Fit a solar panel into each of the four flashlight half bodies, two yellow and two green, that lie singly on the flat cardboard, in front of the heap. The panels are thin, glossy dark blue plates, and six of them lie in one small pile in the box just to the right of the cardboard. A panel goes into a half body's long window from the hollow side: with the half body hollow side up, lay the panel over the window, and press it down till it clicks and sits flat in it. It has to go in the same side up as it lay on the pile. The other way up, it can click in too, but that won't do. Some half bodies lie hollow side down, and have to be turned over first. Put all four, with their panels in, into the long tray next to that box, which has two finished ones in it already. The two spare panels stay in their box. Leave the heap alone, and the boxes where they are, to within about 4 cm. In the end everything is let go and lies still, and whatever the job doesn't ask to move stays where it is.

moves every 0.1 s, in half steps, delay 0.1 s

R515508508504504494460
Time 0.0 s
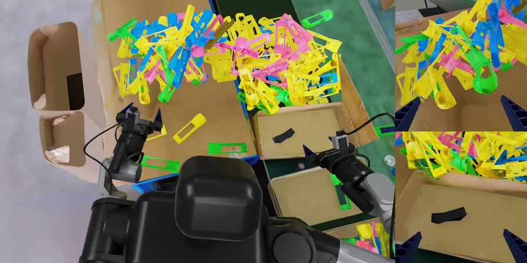C571 R613754330474558577595502530104e624669224 L455752365520526594598504479103e433748236

R528516516509510489460
R559536531518524479460
R581552547523532469464
R556552542500542481476
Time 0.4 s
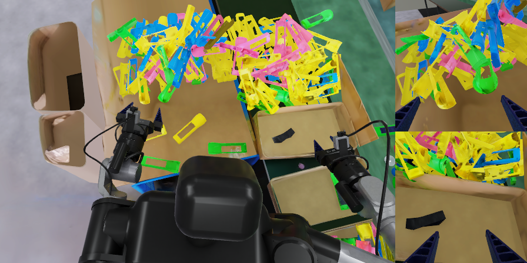C571 R621757334487554583597490522060e625675223 L455752365520526594598504479103e433748236

R527538535477550495489
R499520523469538502500
R491512509470528506500
R486506509473526507500
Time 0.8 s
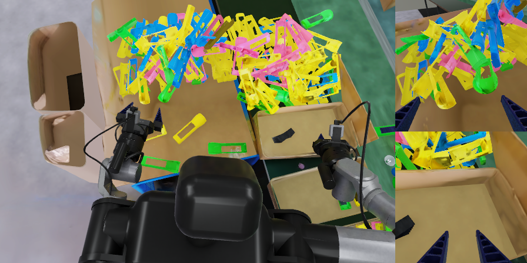C571 R629766340519565574598484489036e628672244 L455752365520526594598504479103e433748236

R480502511472526511500
R470502516466532520500
R465502520461540521500
R432504529458552533500
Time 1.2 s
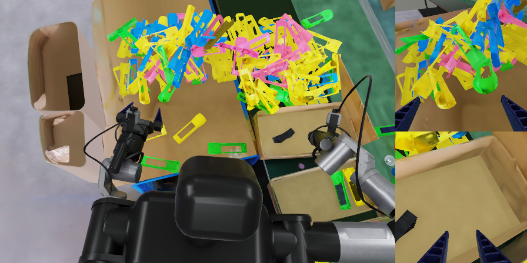C571 R626769340527583549594488470036e627681254 L455752365520526594598504479103e433748236

R409506530458560544500
R387516533463562552500
R380526533468566555500
R420552520472548543500
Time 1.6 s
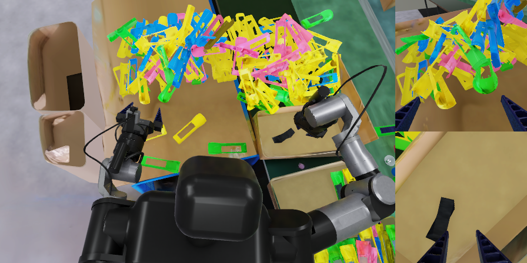C571 R606772345509599513575502434036e618699276 L455752365520526594598504479103e433748236

R467570509476530529500
R493556498484518516500
R496534499492508509500
R499514503
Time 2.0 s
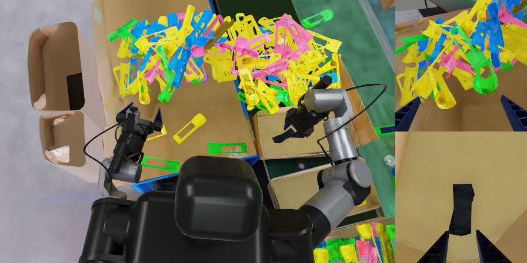C571 R598783347491600499559504420036e608706287 L455752365520526594598504479103e433748236

R498504501
hold
hold
R503512497
R510524492
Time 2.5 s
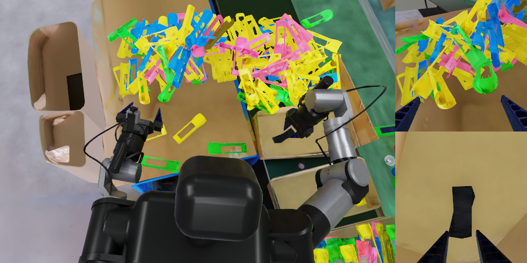C571 R598784347490599498559505419036e608707288 L455752365520526594598504479103e433748236

R513534487
R511536490
R506528494
R503518495
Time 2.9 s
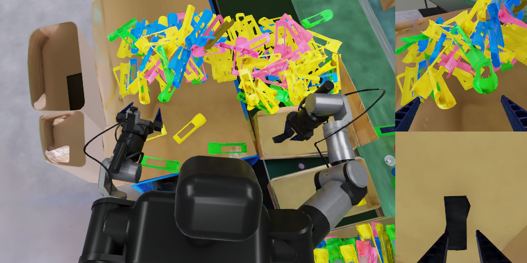C571 R600790346490599498559505419036e607709287 L455752365520526594598504479103e433748236

R501510497
R501506497
hold
hold
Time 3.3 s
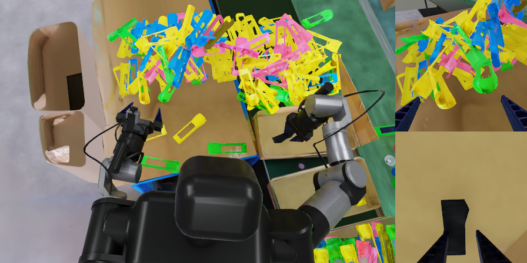C571 R600792345490599498559505419036e607710287 L455752365520526594598504479103e433748236

hold
R499504498
R499504498
R499504498
R499504498
R499504498
R499504498
R499504498
R499504498
R499504498
hold
R499496498
R499490498
R494490506
R487494519
R489500516
R497506505
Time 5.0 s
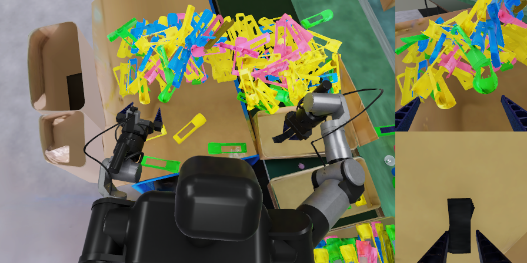C571 R599791347490599498559505419036e606709288 L455752365520526594598504479103e433748236

R503506501
R500504500
hold
hold
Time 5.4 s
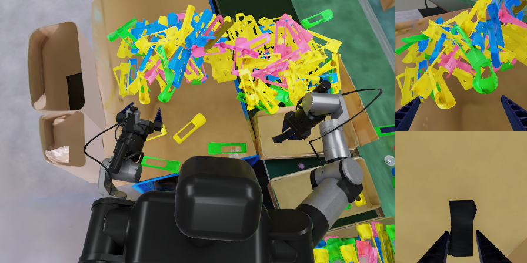C571 R599792347490599498559505419036e605710289 L455752365520526594598504479103e433748236

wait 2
R499498503500500500487
R499498503500500500487
R499498503500500500492
R500500500
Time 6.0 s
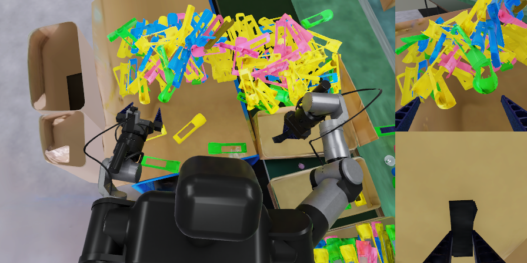C571 R599792347490599498559505419026e605710289 L455752365520526594598504479103e433748236

R500482500
R500464500
R494422502500502500506
R488392502
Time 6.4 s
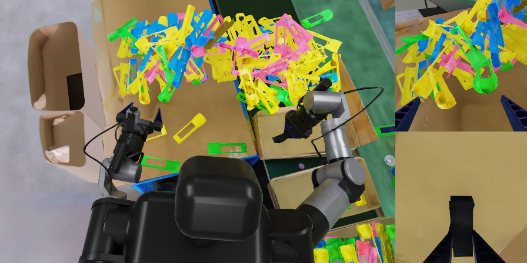C571 R599789347490599497559504419026e606709289 L455752365520526594598504479103e433748236

R446404495502514499500
R403432482501526497500
R377468467500528500500e513494487
R371488467500532500500e505494496
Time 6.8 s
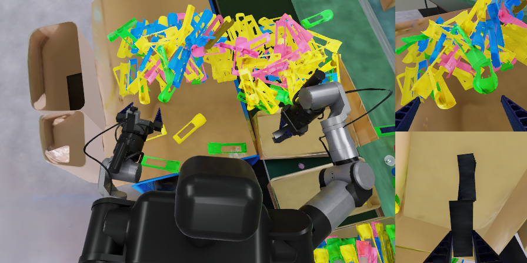C571 R585770344491600498545503411026e609705287 L455752365520526594598504479103e433748236

R374502462497532497500
R367500466499530498500
R371500467499530498500
R375502466499530498500e461508536
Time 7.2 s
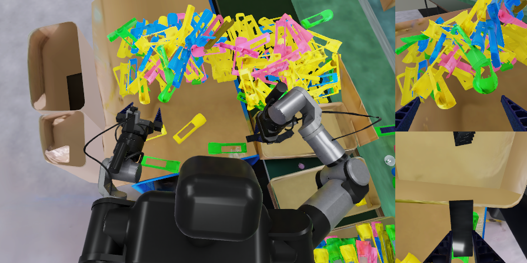C571 R562770338492600499523501403026e608707288 L455752365520526594598504479103e433748236

R405520473499522498500e470502529
R433538482499514498500
R467540490497508499500
R488532496
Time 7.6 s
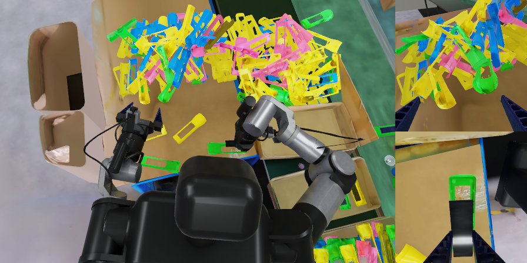C571 R541775333493600500505500400026e600710293 L455752365520526594598504479103e433748236

R504518499e506494498
R501506497e506490500
hold
hold
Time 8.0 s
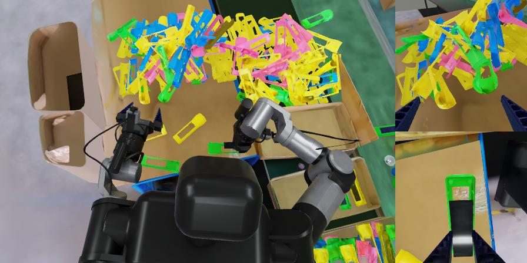C571 R541778332493600499505499400026e600710293 L455752365520526594598504479103e433748236

hold
R496516501
R496532501
R499542498
R499544498
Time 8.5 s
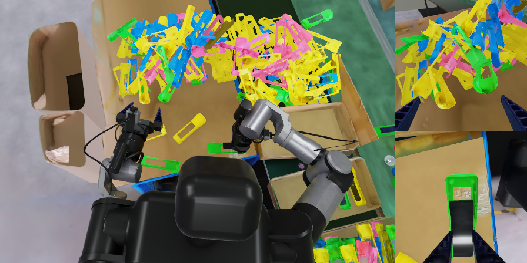C571 R540782333493600499504500400026e599712293 L455752365520526594598504479103e433748236

R499532498
R499522496
R500510500
R501506497
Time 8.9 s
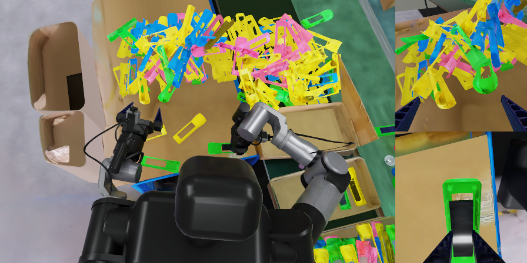C571 R540787333493600499504499400026e598714292 L455752365520526594598504479103e433748236

hold
hold
R502502499502500499514
R502500499502500499508
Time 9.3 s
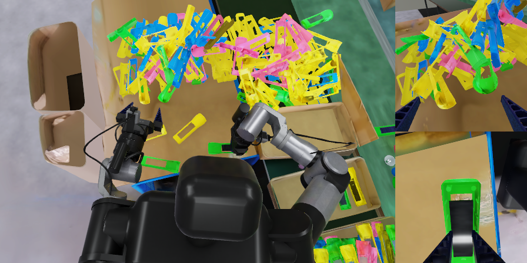C571 R540788333493600499504500400028e598714292 L455752365520526594598504479103e433748236

hold
hold
hold
hold
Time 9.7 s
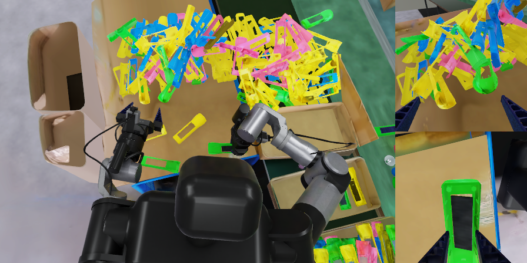C571 R540788332493600500504500400034e598714292 L455752365520526594598504479103e433748236

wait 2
R500504500500500500472
R498508501500500500472
R498514501500500500484
R496516499
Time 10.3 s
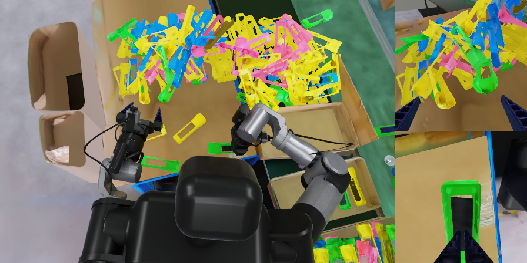C571 R540788332493600500504500400007e598715292 L455752365520526594598504479103e433748236

R497516499
R498512501
R500508500
R498506501
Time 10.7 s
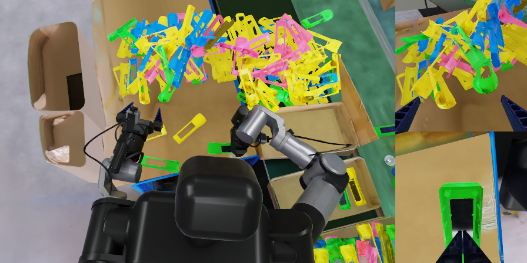C571 R540791332493600500504500400004e598716291 L455752365520526594598504479103e433748236

hold
hold
R500490500
R500480500
R501474502
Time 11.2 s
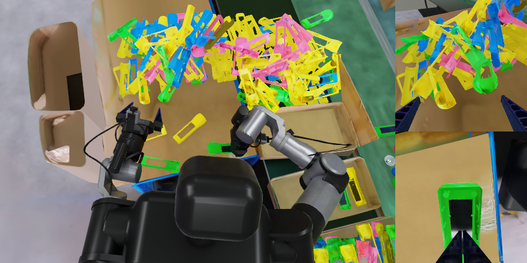C571 R540791332494600499504500400004e598716291 L455752365520526594598504479103e433748236

R499474504
R499484503
R497494503
hold
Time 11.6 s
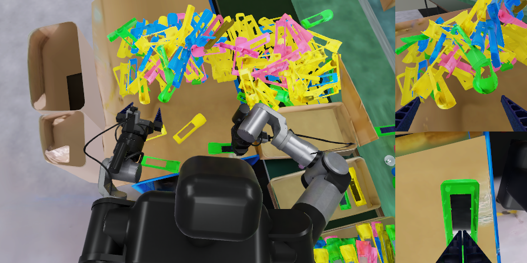C571 R540787332493600500504500400004e599714292 L455752365520526594598504479103e433748236

hold
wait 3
R498498501501500497540
R496498501501500496540
R492498501501500489540
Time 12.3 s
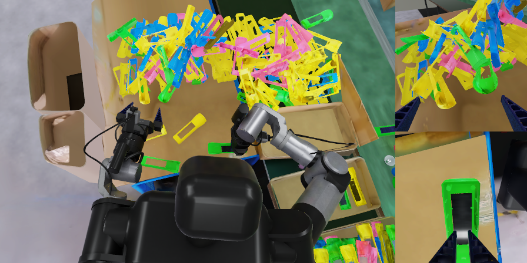C571 R539787332494600500504500400026e598714292 L455752365520526594598504479103e433748236

R489498499501500483521
R487506500501498485509
R490516501500500487500
R497520499499500492500e486490515
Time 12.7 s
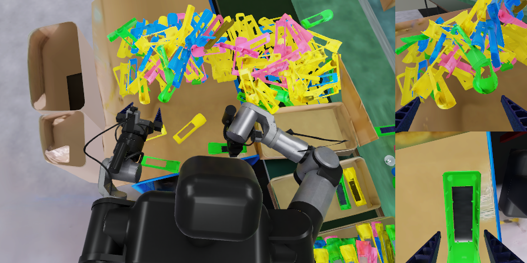C571 R537787333504600500504500400055e593714296 L455752365520526594598504479103e433748236

R499518498e499488509
R504514501
R502510499
R500504500
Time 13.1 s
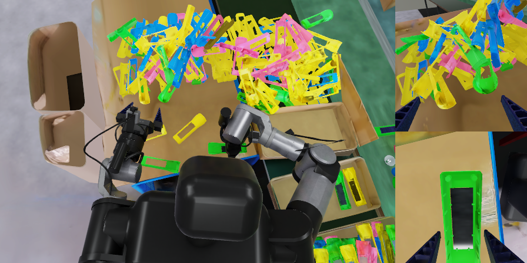C571 R537790332506600500505500400056e591713298 L455752365520526594598504479103e433748236

hold
hold
hold
R502502499500500500477 L500500500500500500466
R502502499500500500477 L500500500500500500466
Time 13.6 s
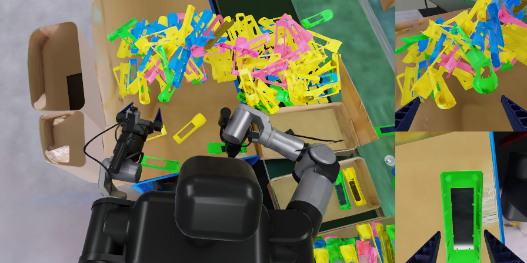C571 R537791332506600500505500400051e591713298 L455752365520526594598504479097e433748236

R500502500500500500486 L500500500500500500479
R500502500500500500491
R502500499500500500491
R502500499500500500491
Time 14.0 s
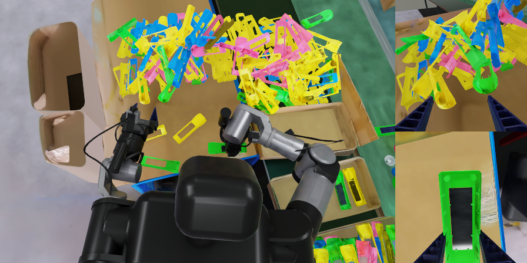C571 R537791332506600500505500400042e591713298 L455752365520526594598504479070e433748236

hold
R500480500 L499502498498504501500
R500460500 L499502498498506501500
R501412502 L496506495495514504500
R504380501501498502490 L499508492493522504500e398464517
R542388488500476513490 L495510491490528508500e376444526
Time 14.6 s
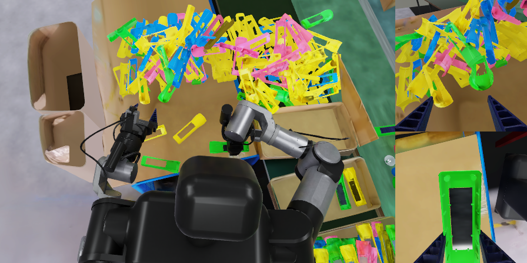C571 R538780331506600499505499400042e595708298 L455753364527529592596503471070e424744237

R580412467495458523490e605422448 L500514487488534508500
R609454453491452524490e614432418 L494512489490534508500
R611480455492448526490 L492512488490532508500
R613498448491450524490 L492514490488528508500
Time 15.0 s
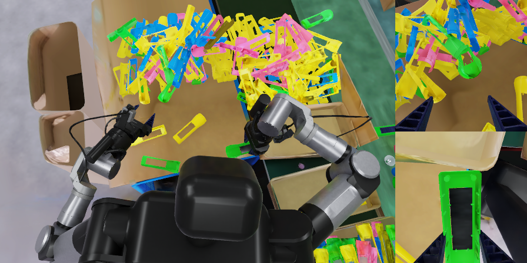C571 R555765324492599494537497407042e611695288 L456755361546537581586504449070e400730244

R613498452492452521490 L494514489490526508500
R616498449495448516490 L496512489490526508500
R621498447499448515490 L494514489488526508500
R625498444503446509490 L493518485485532513500
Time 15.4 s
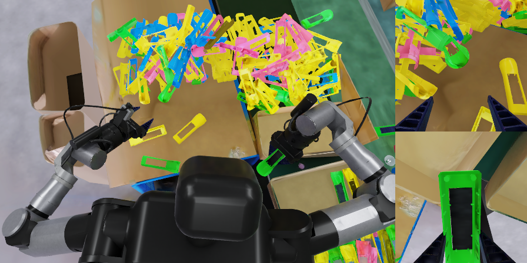C571 R576765315482597485568501426042e622689273 L455757359558544569575504434070e388714252

R627498445506444504490 L489522480480538517500
R625496446513442500490 L488524477475538527500
R625498446518444496490 L485526475473536534500
R621498445523446492490 L488530470474530542500
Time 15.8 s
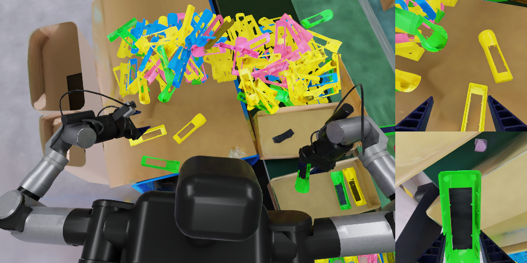C571 R606765302487598484594508468042e626675258 L454763353565564541552502415070e385704265

R615498445524448490490 L486532471475522546500
R609504443522452489490 L494536475481516538500
R604510444518456492490 L496544480486512528500
R578530457515468493490e483466499 L498544488492506513500
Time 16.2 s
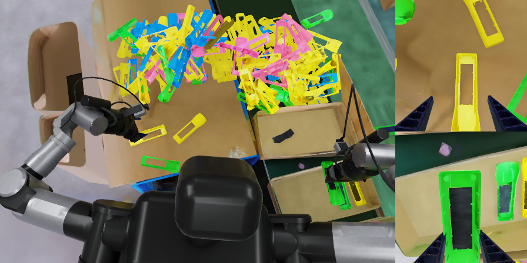C571 R629765292496600500600504509042e622652250 L451771348548585521539501408070e387700278

R558548470511478494490e501502504 L499536496
R523546482504490499490 L497524499
R506534494 L499516496
R497516503 L500506500
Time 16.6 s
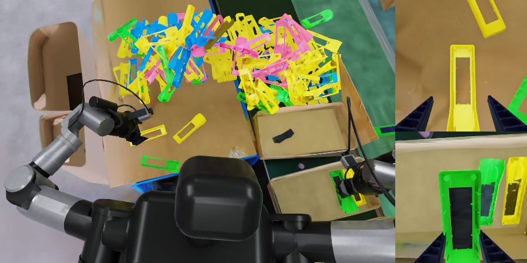C571 R639774287499600505597500522042e621650249 L451777347545587518537500407070e389703280

R497504505
R497500505
R497500505
R497498505
R497498505
R497498503
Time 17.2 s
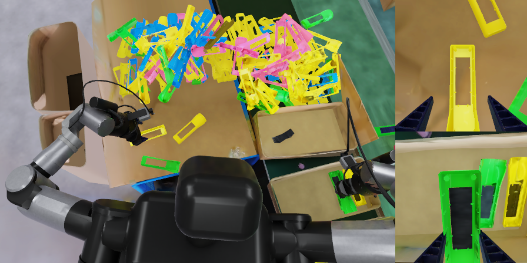C571 R639775287499600505597500522042e622652249 L451778347545588518537500407070e389704280

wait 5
R500520500 L504512499
R500538500 L508526499501502502500
R501570497 L513542500
R502590499 L515548501
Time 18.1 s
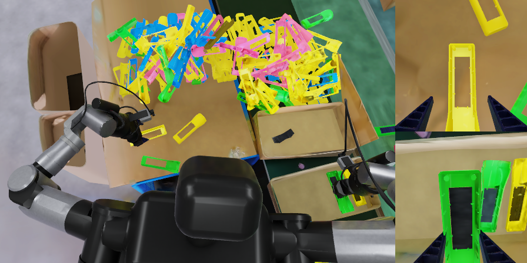C571 R639780287499600506598500522042e624657249 L452782347544588518537500407070e390705280

R499588496 L511542501
R501576497 L509534501
R504560499 L505524503
R502550499 L504516501
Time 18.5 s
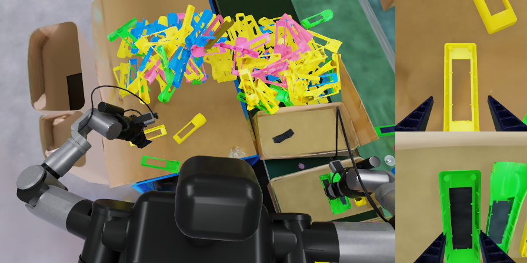C571 R639797287499600506597500522042e628672249 L454789347544588518536500407070e393710281

R502532499 L501506502
R501520497
R503510497
R501506496
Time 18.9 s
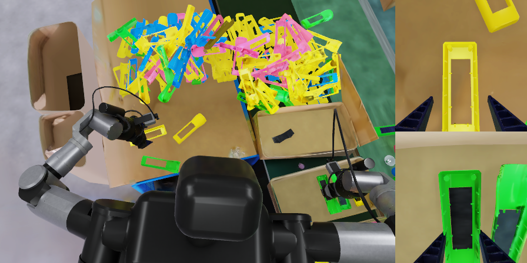C571 R639803288499600506598500522042e628679248 L454791347544588518536500407070e393711281

hold
hold
hold
R501502497500498500514 L500500500500500500463
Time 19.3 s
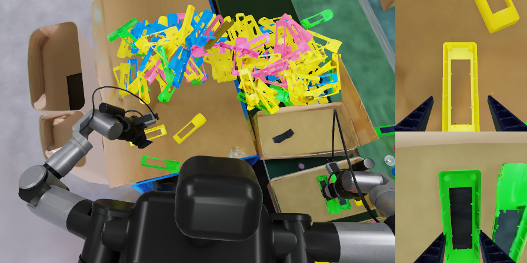C571 R639803288499600506598500522042e628679248 L454791347544588518536500407070e393711281

R502500499500500500510 L500500500500500500463
R502500499500500500506 L500500500500500500476
L500500500500500500492
L500500500500500500492
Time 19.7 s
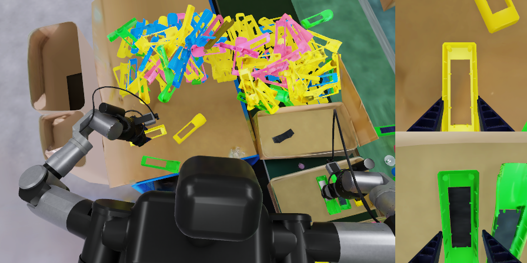C571 R639803287499600506597500522051e628678248 L454791347544588518536500407041e393711281

L500500500500500500492
R499480498 L500480500
R499460498 L500458500
R501416502 L539438496
R499384503 L576428494
R493368517499506498500 L618452488502500499490
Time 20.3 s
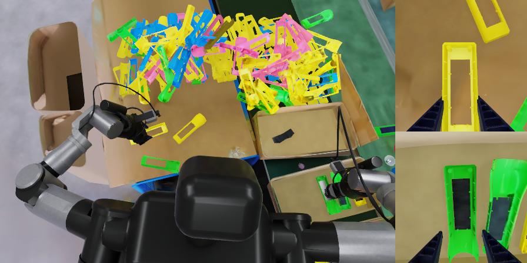C571 R639791287498600506598500522051e627668249 L459782347544588518538500407041e394710283

R481372525498512501500 L638482484502498499490
R456408563497530503500 L651496473502500499490
R439446590495546504500 L645494479502498499490
R425476611497552505500e539616504 L644494477500498500490
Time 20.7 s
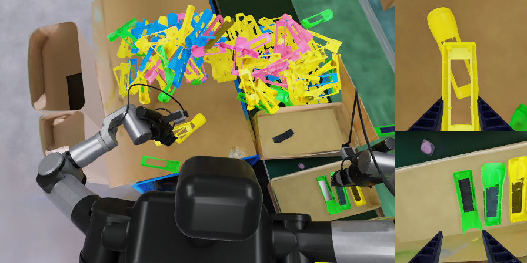C571 R633769294498600502600502503051e622655251 L486778344543588521541501409041e405717293

R427490617499556503500 L641494481
R420496621497562505500 L629500482503500501490
R413492632498562507500 L615506485503498501490
R414492630497562505500 L582530487
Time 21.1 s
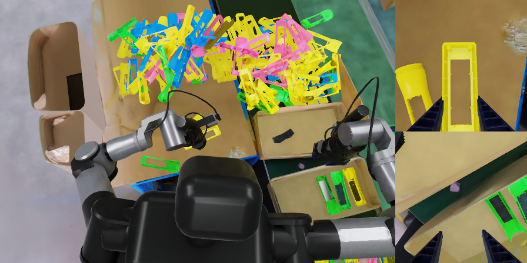C571 R618768316496600499591503459051e626684259 L514777341543588523543502410041e426724302

R418494622496562506500 L556550492501498502490
R422514614496558506500 L522560495
R428534608495556504500 L506554494
R458562563496534501500 L496538499
